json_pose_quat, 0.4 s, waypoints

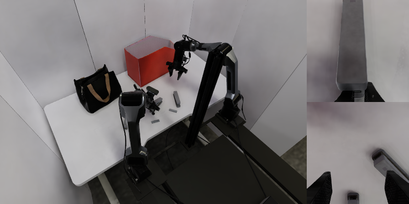R 366 -190 119, -5 14 -99, -93 -37 -1, 51. L 276 45 54, 15 -43 -89, -93 -36 2, 9. Camera -331 437 992, 53 -35 -78, -55 -84 0
{"right": {"position": [0.366, -0.190, 0.119], "rotation": [0.043, -0.824, 0.562, 0.058], "gripper": 0.051}, "left": {"position": [0.276, 0.045, 0.054], "rotation": [0.138, 0.802, -0.551, 0.187], "gripper": 0.009}}

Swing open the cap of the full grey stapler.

{"right": {"gripper": 0.050}, "left": {"position": [0.293, 0.014, 0.103], "rotation": [0.139, 0.806, -0.543, 0.192], "gripper": 0.008}}
